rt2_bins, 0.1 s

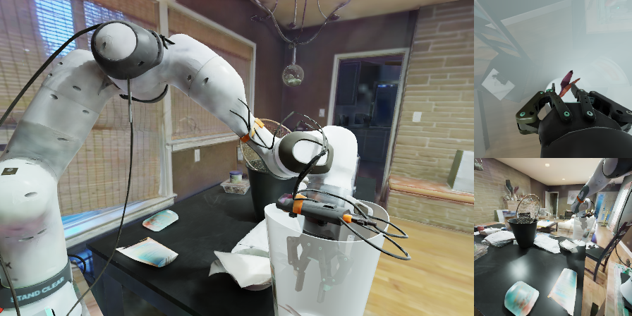R 383 -441 168, -39 -8 -92, 1 100 -9, 45. Camera -18 -613 530, 70 68 -21, 70 -71 2

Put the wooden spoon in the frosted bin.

0 128 128 128 128 128 128 127
